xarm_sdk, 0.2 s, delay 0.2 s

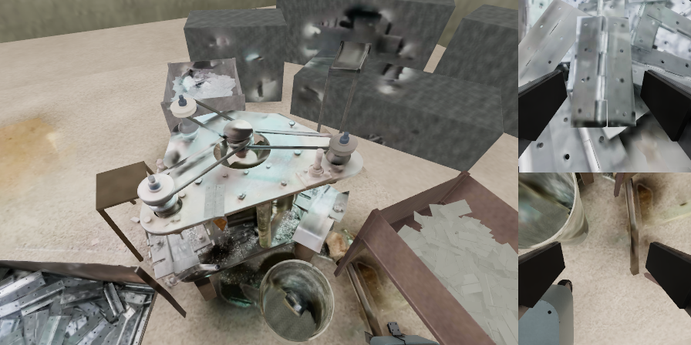R 436 -399 552, 34 1 -94, 3 -100 0, 88. L 329 521 505, 12 83 -55, 99 -11 4, 77. Base. Camera 302 -2 1512, 67 0 -75, 0 -100 0
right.set_servo_cartesian([436.3, -398.9, 551.7, -179.8, -19.9, 1.6])
right.set_gripper_position(846)
left.set_servo_cartesian([329.4, 521.0, 505.3, 175.7, -56.5, 87.0])
left.set_gripper_position(746)
base.move(0.0, 0.0, 0.0)

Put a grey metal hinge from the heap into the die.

right.set_servo_cartesian([436.2, -399.0, 551.7, -179.7, -19.9, 1.6])
left.set_servo_cartesian([330.0, 521.4, 504.9, 175.8, -56.5, 87.1])
left.set_gripper_position(711)
